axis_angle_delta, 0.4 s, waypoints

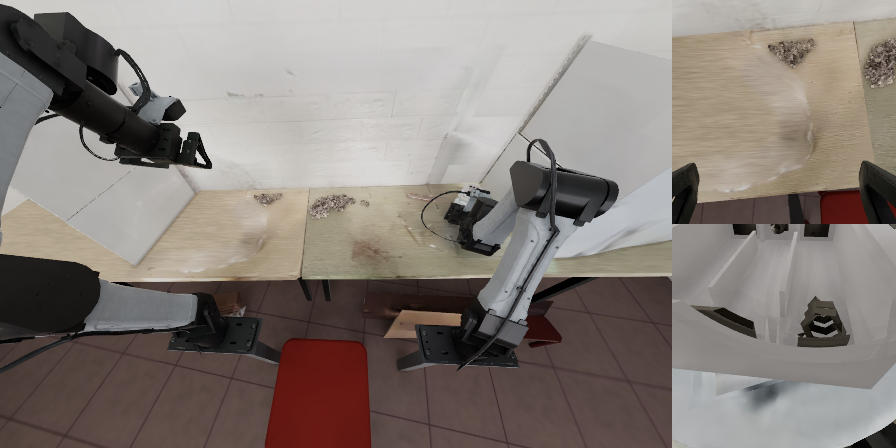R 448 -453 12, 88 -30 -36, -32 -95 0, 73. L 277 339 319, 48 -2 -88, -3 -100 0, 98. Camera -87 -13 569, 63 4 -78, 4 -100 -2

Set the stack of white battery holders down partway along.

right position: 0.0 0.0 0.0; gripper: 5.0
